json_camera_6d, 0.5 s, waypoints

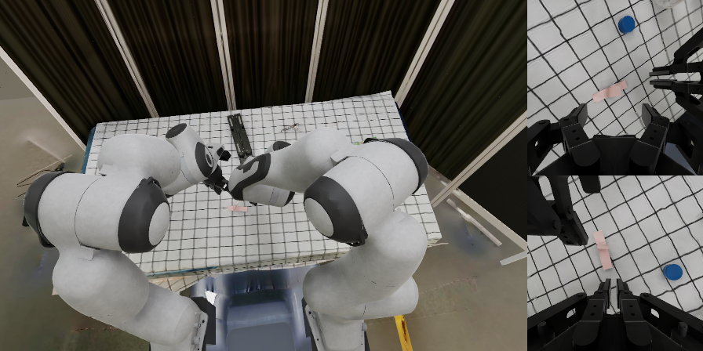R -32 83 1137, -27 47 84, 38 -75 55, 9. L -132 64 1122, 35 59 73, 83 17 -54, 69. Camera 1114, -2 -49 -87
{"right": {"position": [-0.032, 0.083, 1.137], "rotation": [-0.885, -0.466, -0.027, 0.377, -0.747, 0.547], "gripper": 0.009}, "left": {"position": [-0.132, 0.064, 1.122], "rotation": [0.441, -0.792, 0.423, 0.825, 0.173, -0.537], "gripper": 0.069}}

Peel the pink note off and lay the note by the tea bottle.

{"right": {"position": [-0.030, 0.089, 1.129], "rotation": [-0.861, -0.504, -0.060, 0.398, -0.744, 0.538], "gripper": 0.004}, "left": {"position": [-0.122, 0.064, 1.124], "rotation": [0.421, -0.794, 0.439, 0.831, 0.144, -0.537], "gripper": 0.069}}
